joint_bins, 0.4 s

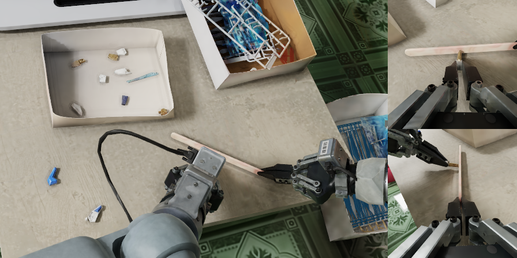R joints -41 23 -31 91 44 11 -33, 416 -173 15, 35 79 -50, 91 -41 0, 4. L joints 42 -58 42 -108 -50 21 -40, 432 -73 15, 70 -45 -56, -53 -85 0, 8. Camera 3 199 855, 50 -26 -83, -13 -97 22

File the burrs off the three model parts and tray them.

128 128 128 128 128 128 128 0 127 136 125 128 126 125 135 0
